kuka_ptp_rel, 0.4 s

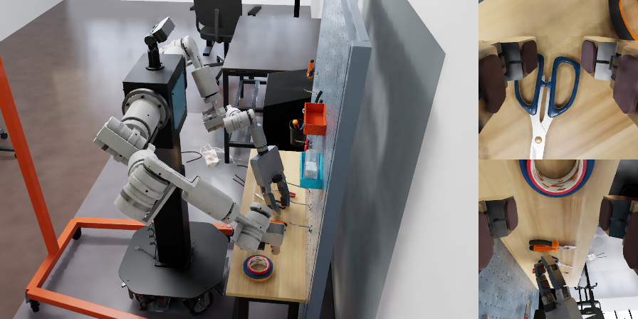R joints -130 -29 -88 94 -26 54 75, 444 -395 122, -2 52 -85, -99 8 8, 101. L joints -116 -109 159 -87 -3 96 -41, 519 -48 20, 33 -20 -93, -55 -83 -2, 58. Camera 490 -1623 1359, -8 82 -56, 99 10 0

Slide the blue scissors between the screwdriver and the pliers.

R: GRIP(100.6)
L: PTP_REL {A1 1.23, A2 -0.98, A3 -0.15, A4 0.75, A5 2.55, A6 -1.51, A7 0.25}
L: GRIP(57.8)
